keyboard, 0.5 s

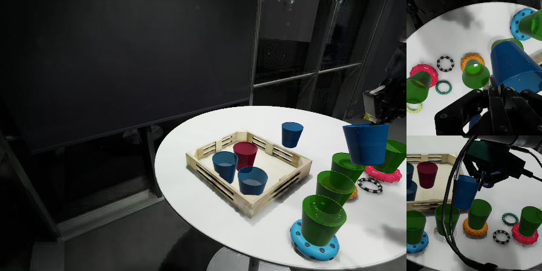R 372 220 398, -14 99 2, -98 -13 -15, 6. Camera 448, -2 49 87, 100 4 0

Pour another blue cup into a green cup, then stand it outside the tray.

> d32 f40 s7 k4 e3 l2 x6
